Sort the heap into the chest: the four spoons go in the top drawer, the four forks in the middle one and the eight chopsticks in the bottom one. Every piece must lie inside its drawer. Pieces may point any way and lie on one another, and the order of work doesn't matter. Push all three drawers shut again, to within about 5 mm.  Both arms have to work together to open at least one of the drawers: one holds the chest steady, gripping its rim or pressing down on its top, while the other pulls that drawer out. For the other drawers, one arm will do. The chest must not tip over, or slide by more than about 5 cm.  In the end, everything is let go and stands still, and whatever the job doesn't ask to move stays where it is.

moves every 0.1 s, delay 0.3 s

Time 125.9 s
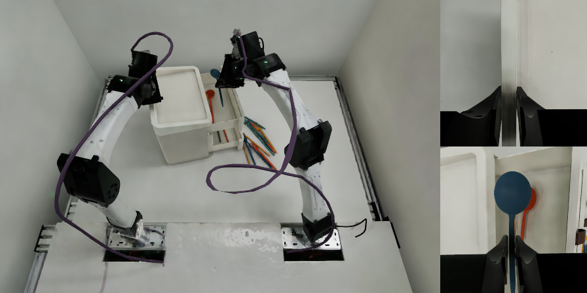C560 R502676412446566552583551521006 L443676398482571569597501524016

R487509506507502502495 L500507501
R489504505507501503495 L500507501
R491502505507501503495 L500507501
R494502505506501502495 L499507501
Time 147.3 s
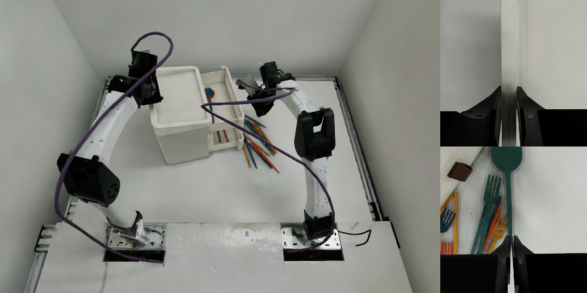C560 R544722416467590528558496581000 L443676398482571569597501524016

R488482511503498512516 L500507501
R487490512503498514515 L500507501
R487500510503498513500 L500507501
R488511507502498510500 L499507501
R490516504501499508500 L500507501
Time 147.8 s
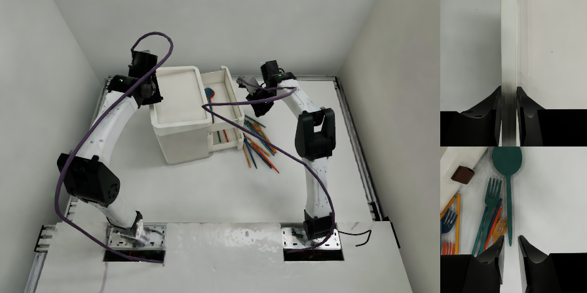C560 R543720417463588529558498582015 L443676398482571569597501524016

R492515503501499506500 L500507501
R493514504501500505500 L499507501
R495513504501500504500 L500507501
R496513503500500503500 L500507501
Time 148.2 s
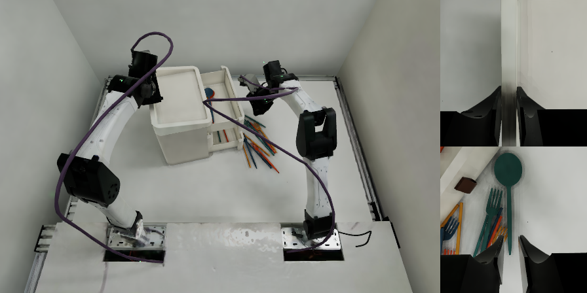C560 R542721418456585530557500582016 L443676398482571569597501524016

R496515502 L499507501
R496514502 L500507501
R497514501 L500507501
R497513500 L499507501
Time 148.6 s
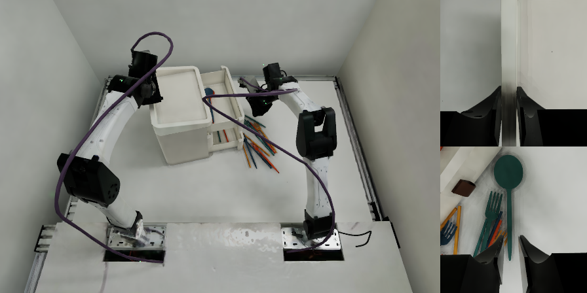C560 R541723419455584530556500583016 L443676398482571569597501524016

R497513500498500503500 L499507501
R497514499498500503500 L500507501
R497513499498500503500 L500507501
R497513499498501502500 L500507501
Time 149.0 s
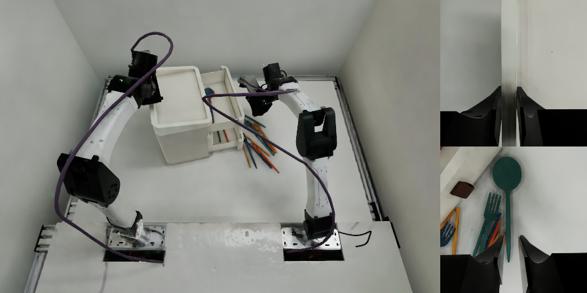C560 R541723419455584531556499583016 L443676398482571569597501524016

R497512500 L500507501
R497511500 L499507501
R498511500 L500507501
R498511499 L500507501
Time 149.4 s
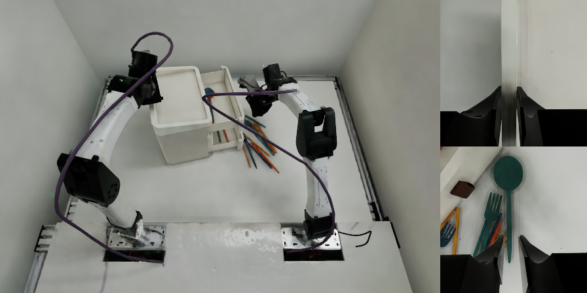C560 R541724419455584531556500583016 L443676398482571569597501524016

R498511499 L500507501
R498511499 L499507501
R498511500 L500507501
R498510500 L500507501
R498510500 L500507501
R498510500 L499507501
R498510499 L499507501
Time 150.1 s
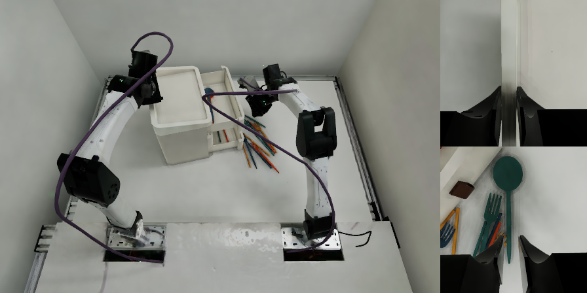C560 R541724419455584531556500583016 L443676398482571569597501524016

R498510499 L500507501
R498510499 L500507501
R498509499 L500507501
R498509499 L500507501
R498509499 L499507501
R498509499 L500507501
R498509499 L500507501
R498509499 L500507501
R497515500 L499507501
R497519501 L499507501
R497522501 L500507501
R498524501 L499507501
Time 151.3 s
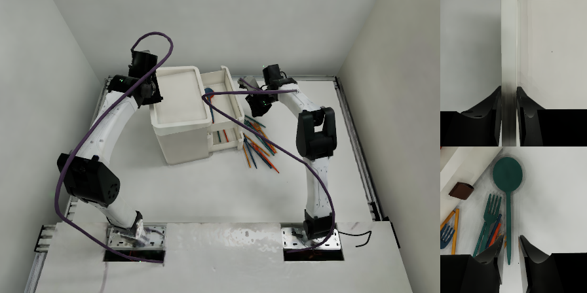C560 R540725419454583531556500583016 L443676398482571569597501524016

R498524500 L500507501
R498523500 L500507501
R498522500 L500507501
R498522499 L499507501
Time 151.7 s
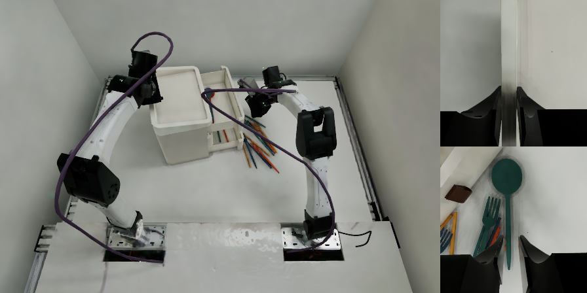C560 R540727420454583532557500582016 L443676398482571569597501524016

R499523498 L500507501
R499521498 L500507501
R499518498 L500507501
R498515498 L500507501
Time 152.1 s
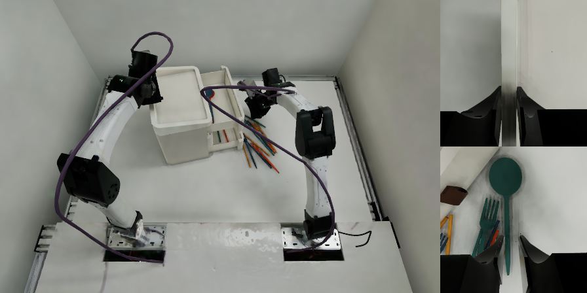C560 R540730420454582532557500582016 L443676398482571569597501524016

R498513498 L500507501
R499513498 L500507501
R499513498 L500507501
R499513498 L499507501
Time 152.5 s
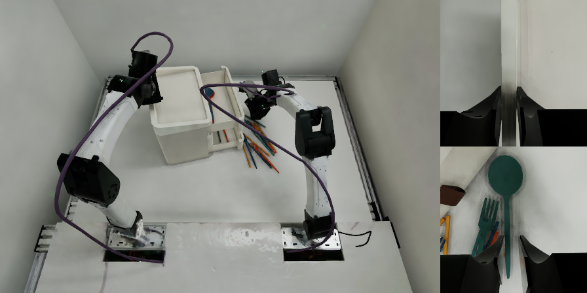C560 R540731420454582532557500582016 L443676398482571569597501524016

R499513498 L500507501
R498513498 L499507501
R499512498 L500507501
R499508498 L500507501
R499506499 L500507501
R499506499 L500507501
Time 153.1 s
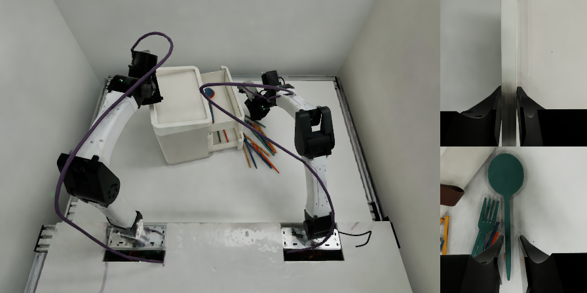C560 R540732420454583532557500582016 L443676398482571569597501524016

R498506499 L500507501
R499506499 L499507501
R499506499 L499507501
R499506499 L499507501
R498506499 L499507501
R498506499 L500507501
R499506499 L500507501
R499506499 L500507501
R499506499 L499507501
R499506499 L500507501
R499506499 L500507501
R499506499 L500507501
R499505499 L500507501
R499503500 L500507501
L499507501
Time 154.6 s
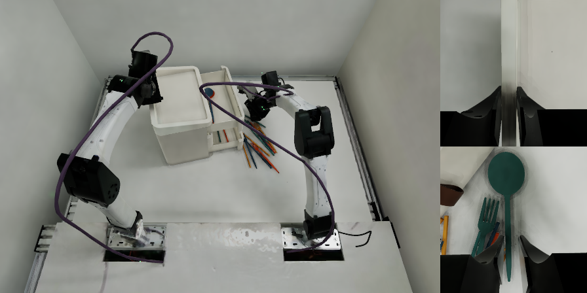C560 R540734420454583531557501582016 L443676398482571569597501524016

L500507501
R499500500 L500507501
R499502499 L500507501
R499506499 L499507501
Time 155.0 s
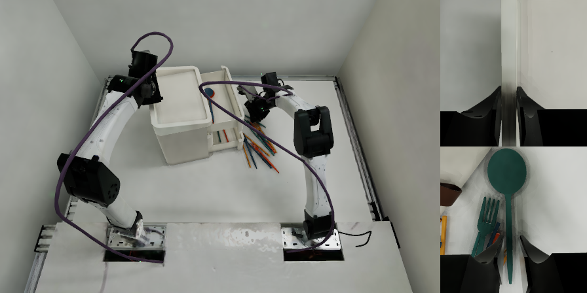C560 R540735420454583530557502582016 L443676398482571569597501524016

R499509498 L500507501
R499508498 L500507501
R499509499 L500507501
R499510498 L500507501
R500511497 L500507501
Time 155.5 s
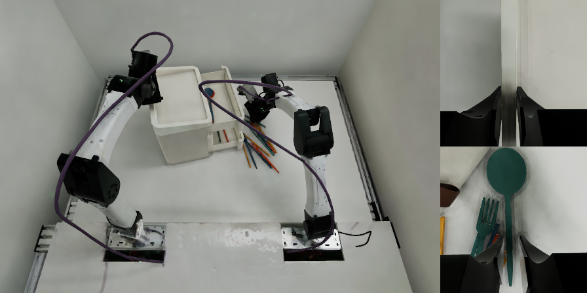C560 R540736420454583531557502582016 L443676398482571569597501524016

R500500500500500500500 L500507501
R500500500500500500500 L499507501
L500506501
L499507501
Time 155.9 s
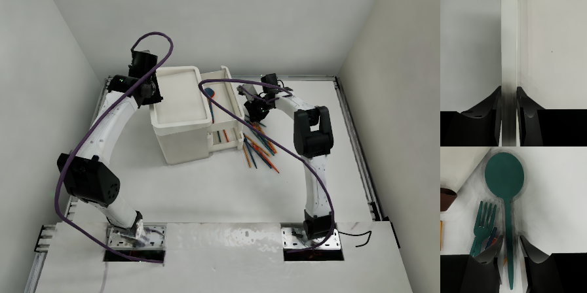C560 R540736421453582532557500582016 L443676398482571569597501524016

R500500499500500500484 L499507501
R500501499500500500484 L500507501
R500501499499500500491 L500507501
R501501498499500500494 L500507501
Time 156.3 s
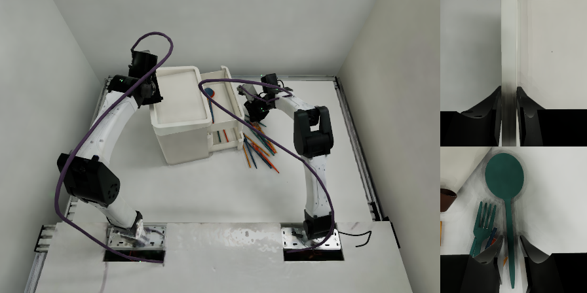C560 R540736421453582533557500582013 L443676398482571569597501524016

R501501498499500500494 L500506501
R500501498499500500494 L500507501
R501488499 L499507501
R502475499 L499507501
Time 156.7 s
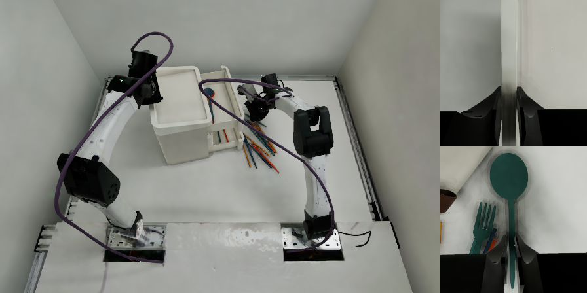C560 R540736421453582533557500582007 L443676398482571569597501524016

R503462499 L500507501
R503451501 L500507501
R503444501 L500507501
R505441500 L500507501
R505451498 L500507501
R505463496 L500507501
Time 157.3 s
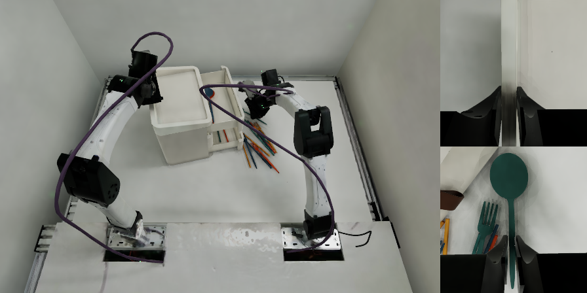C560 R539731421453582531557502582007 L443676398482571569597501524016

R505475494 L500507501
R504477495 L500507501
R503476498503499500494 L500507501
R502476500504499500494 L500507501
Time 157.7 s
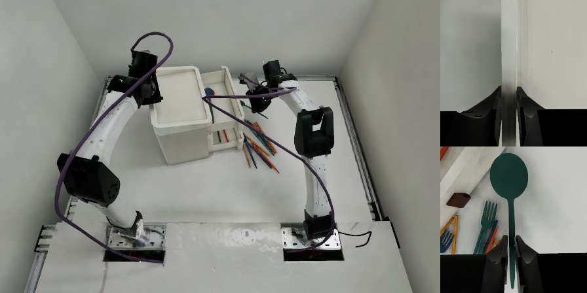C560 R540723423453582531557502582007 L443676398482571569597501524016

R502475501504499500494 L500507501
R502475501504499500494 L499507501
R502475501505499500494 L500507501
R502474502505499500494 L500507501
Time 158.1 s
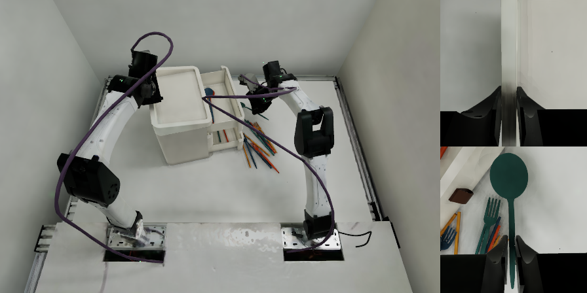C560 R540723421453583529557504582007 L443676398482571569597501524016

R502475503505499500494 L500507501
R502475503505499500494 L500507501
R502474503505499500494 L500507501
R502474503505499500494 L500507501
R502474503505499500494 L499507501
R502474503505499500494 L500507501
R502475503505499500494 L500507501
R502476503505499500494 L500507501
R502478502505499500494 L500507501
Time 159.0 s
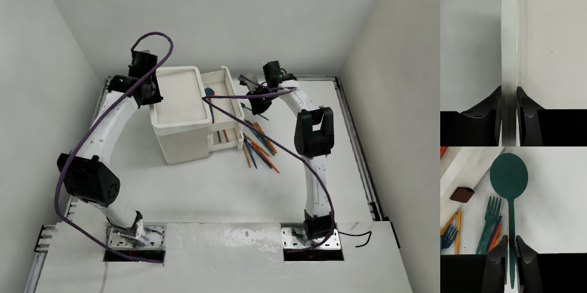C560 R540723421453584528557504582007 L443676398482571569597501524016

R502478502505499500494 L500507501
R502478503505499500494 L499507501
R502478503505499500494 L499507501
R502479502505499500494 L499507501
R502478503505499500494 L500507501
R502478503505499500494 L500507501
R497464501503506505494 L500507501
R493450499501512509494 L499507501
R488437497499518513494 L499506501
R485426496498521516494 L500507501
R483424495497523517494 L500507501
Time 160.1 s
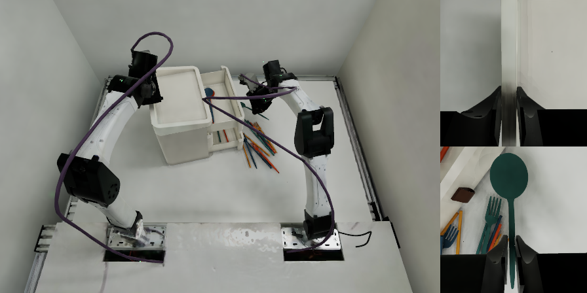C560 R540722420453584528559505581007 L443676398482571569597501524016

R482427493496523517494 L500507501
R482432491494524517494 L499507501
R482436489493523517494 L499507501
R480436487493523517494 L500507501
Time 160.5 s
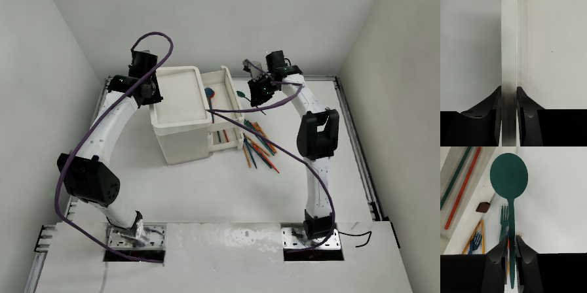C560 R537707421449578536572515568007 L443676398482571569597501524016

R479434487493523518494 L500507501
R476433486494523518494 L500507501
R474432486494524517494 L500507501
R467441484495521514494 L499507501
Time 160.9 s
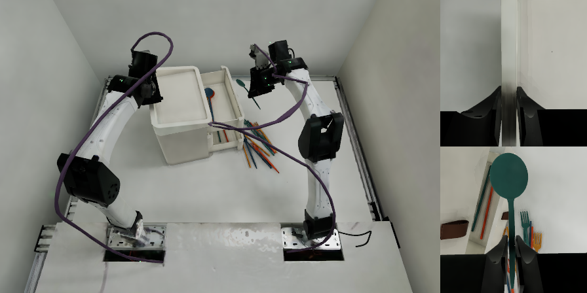C560 R533694420447574542582531548007 L443676398482571569597501524016

R462451484496518511494 L500507501
R462462484498515508494 L500507501
R462474485499512505494 L499507501
R463481487501509503494 L500507501
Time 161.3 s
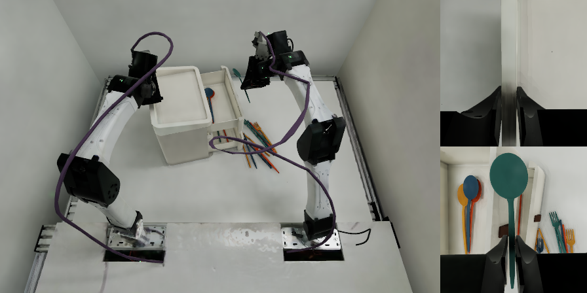C560 R524680417445569547583547530007 L443676398482571569597501524016

R465482491504508501494 L500507501
R466492494505506501494 L500507501
R468502497507506501494 L500507501
R476506502507506501494 L499507501
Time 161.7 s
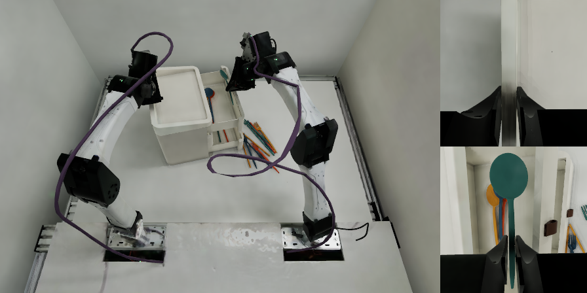C560 R511677412445569546583552521007 L443676398482571569597501524016

R483512503506506500494 L500507501
R487505507509505501494 L500507501
R489501508510505502494 L500507501
R491497506510504502494 L500507501
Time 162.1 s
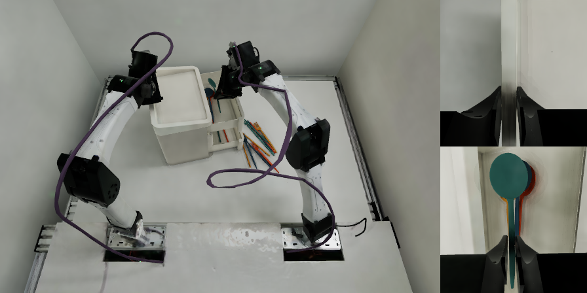C560 R500684407445571545583552519007 L443676398482571569597501524016

R492491506510503502494 L500507501
R493487506510503503494 L500507501
R495486506509503502494 L500507501
R497489504508503501494 L500507501
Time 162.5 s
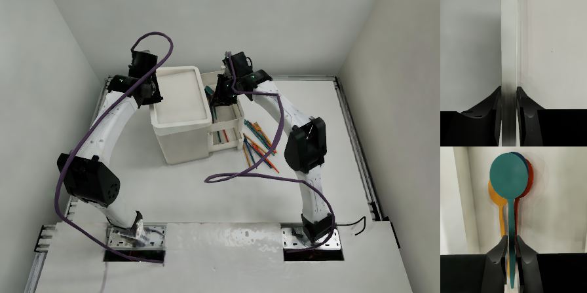C560 R497692407447571545584552517007 L443676398482571569597501524016

R497491504507503501494 L500507501
R497494502507503501494 L499507501
R498495501506503500494 L499507501
R498495500505503500494 L500507501
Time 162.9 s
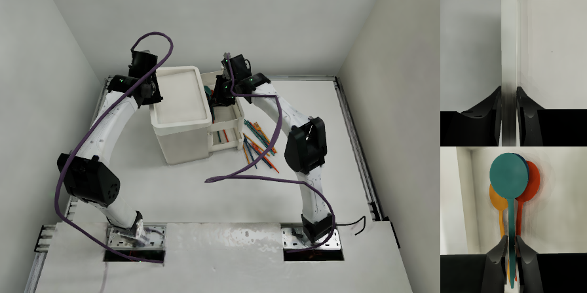C560 R496693408446569547583552519006 L443676398482571569597501524016

R499495500504503499514 L500507501
R500494500504503499511 L500507501
R501494500503503499510 L499506501
R502494500504503498500 L499507501
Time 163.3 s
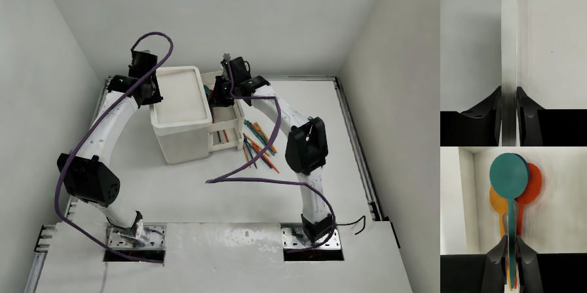C560 R495694408445567550582553520007 L443676398482571569597501524016

R502494500504502498500 L500507501
R502494500504502498500 L500507501
R503494500504502498500 L500507501
R503494500503503498500 L499507501
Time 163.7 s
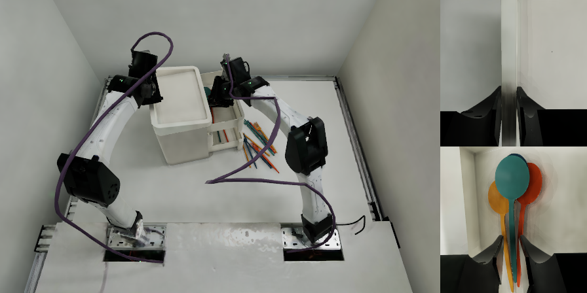C560 R494694408445567550582554520017 L443676398482571569597501524016

R502494500503503498500 L500507501
R502494500503502498500 L500507501
R502494500504502498500 L500507501
R502494500504502498500 L500507501
R502494500503503498500 L500507501
R503494500503503498500 L500507501
R502494500503503498500 L500507501
R503494500504502498500 L500507501
R503494500504502498500 L500507501
R502494500504502498500 L499507501
R502494500503503498500 L500507501
R503494500503503498500 L500507501
R502494500503502498500 L500507501
R503494500504502498500 L499507501
R503494500504502498500 L500507501
R503494500503503498500 L500507501
R502494500503503498500 L500507501
R502494500503502498500 L500507501
R502494500504502498500 L499507501
R502494500504502498500 L500507501
R503494500503503498500 L499507501
R502494500503503498500 L500507501
R502494500503503498500 L500507501
R506479501503502498500 L499507501
R509463502504502498500 L500507501
R517447504504502498500 L500507501
R524439509505502499500 L500507501
R535453510503502498500 L500507501
R545473510499502496500 L500507501
R542495507496501494500 L499507501
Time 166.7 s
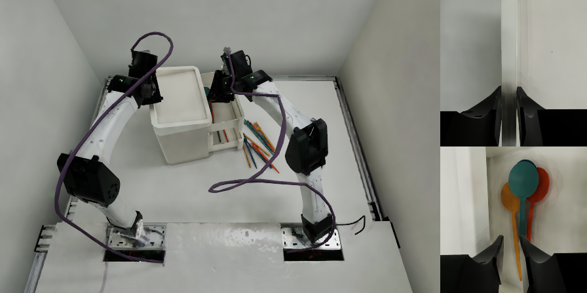C560 R495683408444565551581554521017 L443676398482571569597501524016

R541506506495499494500 L500507501
R540509506496497495500 L500507501
R539508506498497497500 L499507501
R540511504495494501500 L500507501
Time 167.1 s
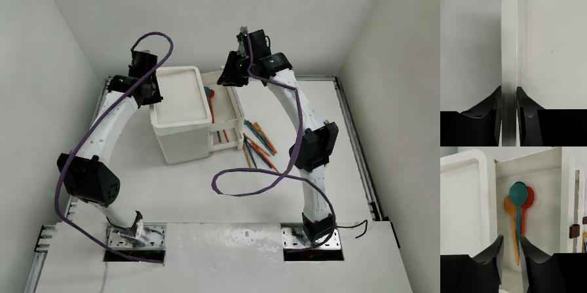C560 R507669413445563556582555519017 L443676398482571569597501524016

R541515501493491506500 L500507501
R530516497493491506500 L500507501
R520522490489489508500 L499507501
R509522485488487511500 L499507501
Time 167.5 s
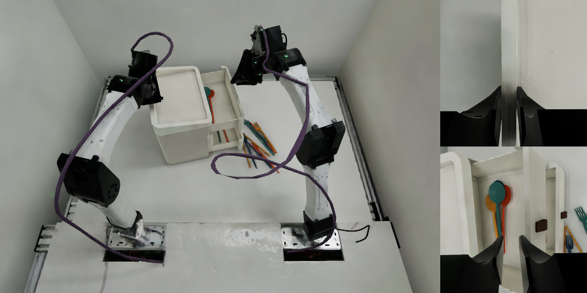C560 R520671415445565552581556517017 L443676398482571569597501524016

R502524481487484514483 L500507501
R502534480484483515483 L500507501
R502538481482484515490 L500507501
R500538480481484516500 L500507501
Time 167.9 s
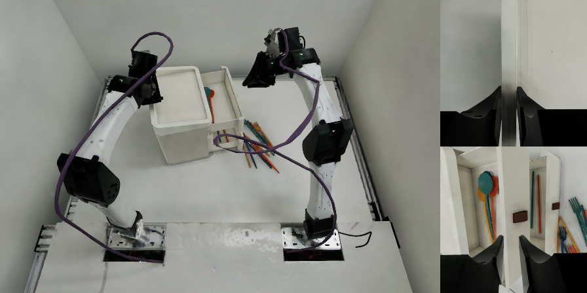C560 R528674414435564542574565516014 L443676398482571569597501524016

R486529479486487513500 L500507501
R473521478490490509500 L499507501
R461511479495493506500 L500507501
R451501483500495504500 L500507501
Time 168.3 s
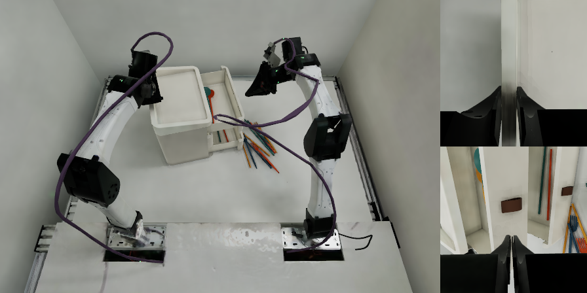C560 R529684410423559523562577512000 L443676398482571569597501524016

R460493488503497503500 L500507501
R461486490504499503500 L499507501
R461482491505501502500 L500507501
R468482493505501501500 L500507501
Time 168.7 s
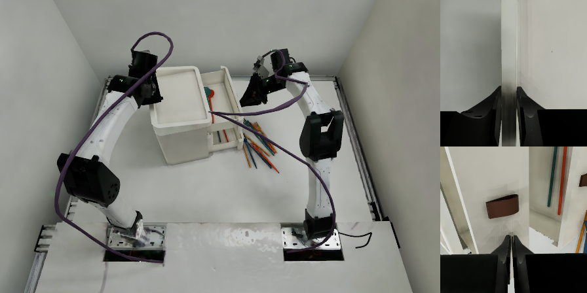C560 R520693404419557512558581508000 L443676398482571569597501524016

R464483491505501501500 L500507501
R464485491505501501500 L500507501
R467486492505502500500 L500507501
R476487494505502500500 L499507501
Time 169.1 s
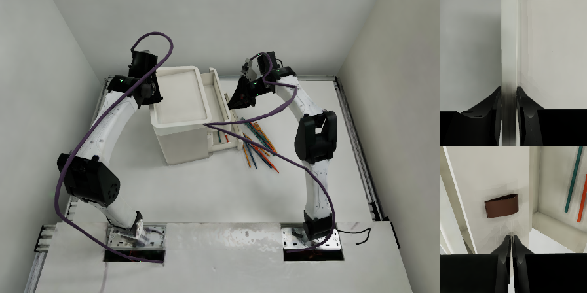C560 R509692402418556511557582509000 L443676398482571569597501524016

R479487495505502500500 L500507501
R483487496505502500500 L500507501
R484487496505502500500 L500507501
R484487496505502500500 L499507501
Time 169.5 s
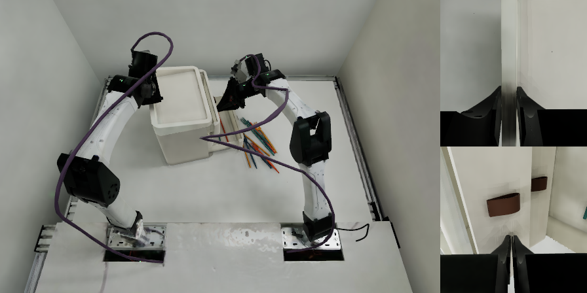C560 R500692400417555510556582509000 L443676398482571569597501524016

R484487495505501500500 L500507501
R486487496505501500500 L500507501
R487488496505501500500 L500507501
R487488496505501500500 L500507501
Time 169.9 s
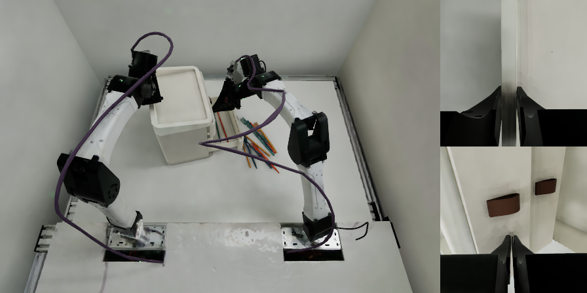C560 R496692399417555511556582509000 L443676398482571569597501524016

R488488497505501500500 L500507501
R490488497505501500500 L500507501
R490487497505500500500 L500507501
R490487497505500501500 L500507501
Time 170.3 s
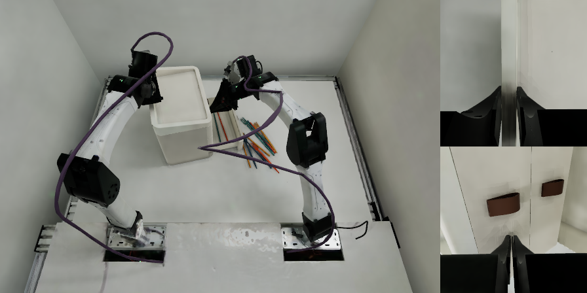C560 R494692398418556512557582509000 L443676398482571569597501524016

R490487496505500501500 L500506501
R490487496505500501500 L500506501
R490487496505499501500 L500506501
R490487496505499501500 L500506501
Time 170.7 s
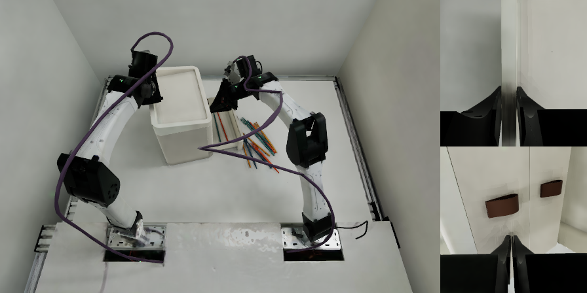C560 R494692399418556512557582508000 L443676398482571569597501524016

R490487496505499501500 L500507501
R490487496506499501500 L500506501
R490487496506499501500 L500507501
R490486496506499501500 L500506501
R490487496505499501500 L500506501
R490486496506499501500 L501506501
R490486496506499501500 L501506501
R490487496505499501500 L501507501
R490487496505499501500 L500506501
R490486496506499501500 L500506501
R490487496506499501500 L500506501
R490487496505499501500 L501506501
R490487496505499501500 L500506501
R490487496506499501500 L500506501
R490487496506499501500 L500506501
R490487496505499501500 L501506501
R490487496505499501500 L501506501
R490486496506499501500 L500506501
R488487495506499501500 L500506501
R485486495506499501500 L500506501
R485486495505499501500 L501506501
R486486495505499501500 L500507501
R486486494505499501500 L500507501
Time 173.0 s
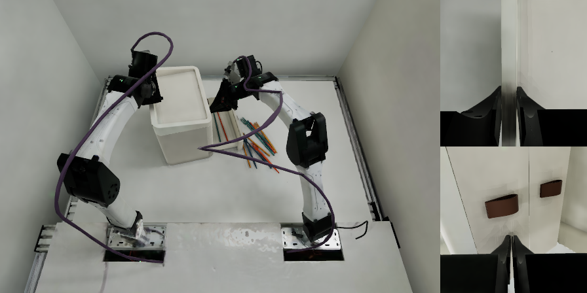C560 R494692399418556513558581507000 L443676398482571569597501524016

R486486494506498501500 L500506501
R486486494506498502500 L501506501
R486485494506498502500 L501506501
R486485494506498502500 L500506501
